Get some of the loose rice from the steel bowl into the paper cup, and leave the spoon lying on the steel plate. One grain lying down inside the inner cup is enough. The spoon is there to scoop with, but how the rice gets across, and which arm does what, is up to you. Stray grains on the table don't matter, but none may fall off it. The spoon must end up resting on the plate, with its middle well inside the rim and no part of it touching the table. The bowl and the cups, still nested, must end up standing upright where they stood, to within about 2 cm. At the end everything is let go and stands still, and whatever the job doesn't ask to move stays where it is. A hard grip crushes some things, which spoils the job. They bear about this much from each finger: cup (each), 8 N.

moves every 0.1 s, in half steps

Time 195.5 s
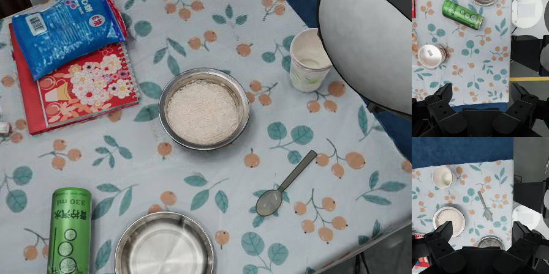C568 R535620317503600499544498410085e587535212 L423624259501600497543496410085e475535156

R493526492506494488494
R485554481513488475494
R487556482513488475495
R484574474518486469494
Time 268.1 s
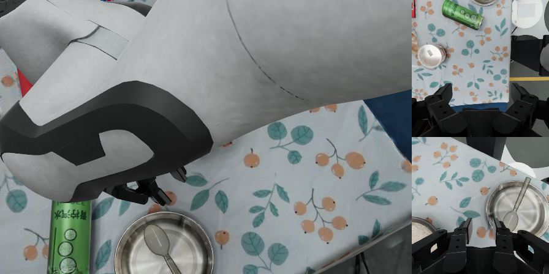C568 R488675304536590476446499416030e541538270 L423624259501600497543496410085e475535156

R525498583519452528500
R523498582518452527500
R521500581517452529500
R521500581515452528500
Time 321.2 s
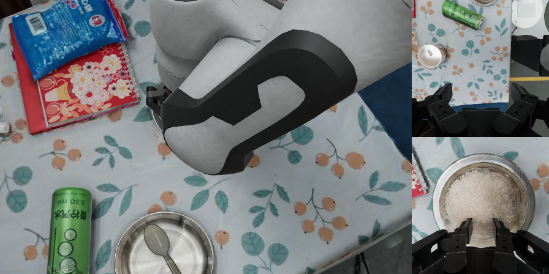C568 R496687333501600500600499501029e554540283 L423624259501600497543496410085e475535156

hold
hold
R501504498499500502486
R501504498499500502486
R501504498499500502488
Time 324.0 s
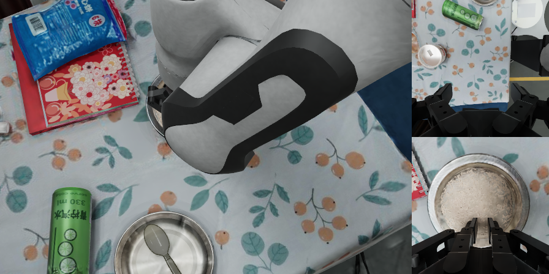C568 R496687333500600501600500500016e554540283 L423624259501600497543496410085e475535156

R509504487498498499505
R510504485498498499508
R515504483
R516504481498498499506
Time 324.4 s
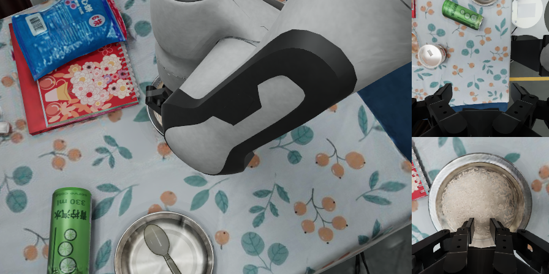C568 R495687333499600501600501500025e553540283 L423624259501600497543496410085e475535156

R519502481
R520502479498498499505
R523500478
R523500478
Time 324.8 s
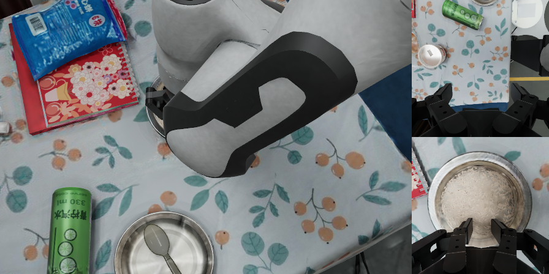C568 R495688333499600501600501501030e553540283 L423624259501600497543496410085e475535156

R522498480
R523498481
R523498481
R523498481
R523498481
R523498481
R523498481
R523498481
R523498481
R523498481
R523498481
R523498481
R523498481
R523498481
R523496481
R523496481
R523496481
R523496481
R523494481
R523494481
R523494481
R523492481
R523488482
R523484482
R522478484
R522472484
R520472483
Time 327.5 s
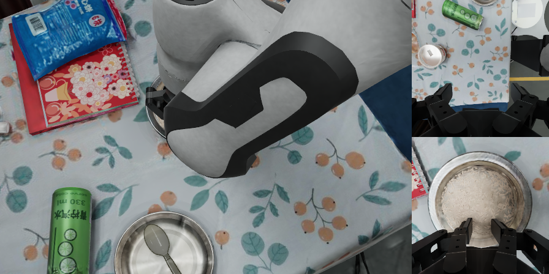C568 R495687333499600501600501500030e554540283 L423624259501600497543496410085e475535156

R522474484
R522474484
R522476484
R523478485
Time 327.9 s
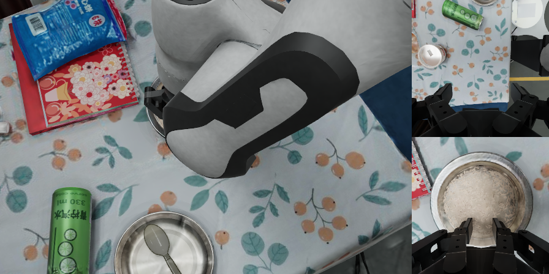C568 R495687332498600501600502501030e554539282 L423624259501600497543496410085e475535156

R524478483
R523478485
R518480491
R507482499
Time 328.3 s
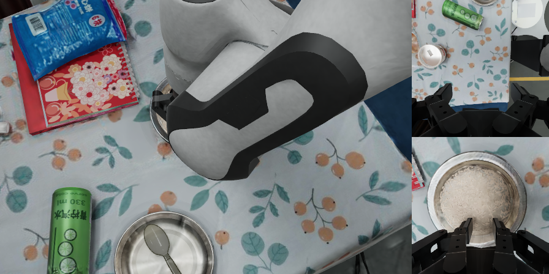C568 R498686330500600499600500501030e555538280 L423624259501600497543496410085e475535156

R501486503
R495492504
R494500504
R494504504
